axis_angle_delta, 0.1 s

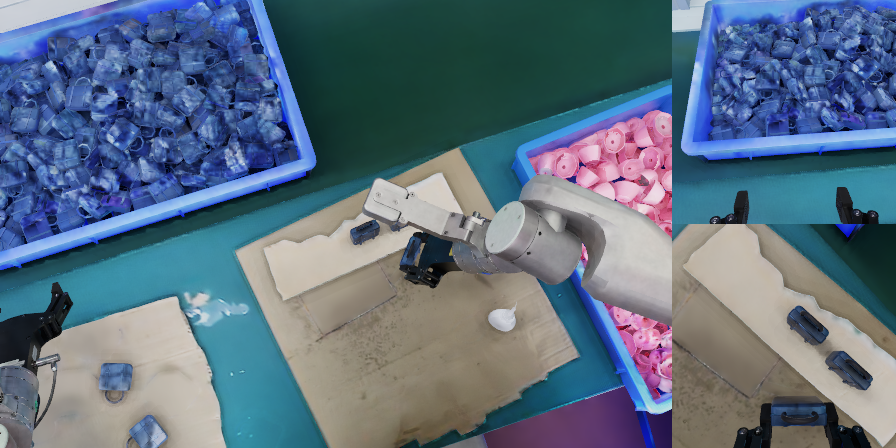R 361 -142 86, 29 31 -90, 76 -64 2, 40. L 431 345 158, 78 -3 -62, -3 -100 1, 70. Camera 159 35 1098, 26 -8 -96, -30 -95 0

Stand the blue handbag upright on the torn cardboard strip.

right position: 1.7 -2.7 0.1; rotation: 0.03 0.06 -1.00 18.4; gripper: 3.3
left position: 0.0 0.0 0.0
